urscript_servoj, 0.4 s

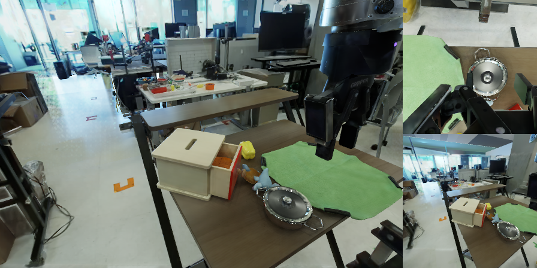R joints -2 11 23 -139 -11 144 23, 440 167 203, -7 -6 -100, -12 99 -5, 55. Camera 268 455 369, 83 -30 -46, -36 -93 -3
servoj([-0.0364, 0.1835, 0.3975, -2.4181, -0.1894, 2.5047, 0.4000])
rq_move(96)

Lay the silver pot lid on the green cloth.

servoj([-0.0244, 0.3840, 0.3507, -2.3175, -0.3254, 2.6300, 0.3976])
rq_move(122)
